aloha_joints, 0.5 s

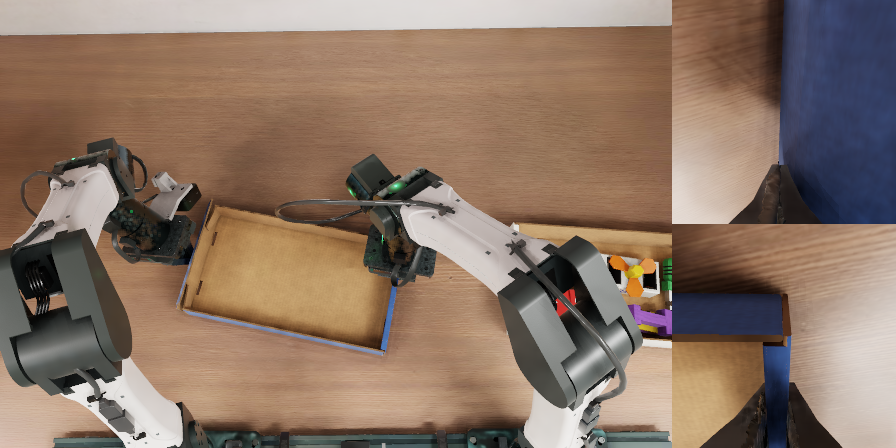R joints 35 112 75 -58 -1 46, 272 -59 32, -9 -3 -100, -21 -98 5, 9. L joints 17 111 72 -63 19 30, 298 277 36, -12 -36 -92, -19 -91 38, 0. Camera 33 30 886, 35 1 -94, -1 -100 -1
[0.289, 1.933, 1.254, -1.091, 0.326, 0.521, 0.00, 0.605, 1.956, 1.313, -1.008, -0.024, 0.810, 0.09]

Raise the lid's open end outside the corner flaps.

[0.264, 1.857, 1.311, -1.172, 0.281, 0.493, 0.00, 0.598, 1.963, 1.313, -1.002, -0.025, 0.826, 0.00]
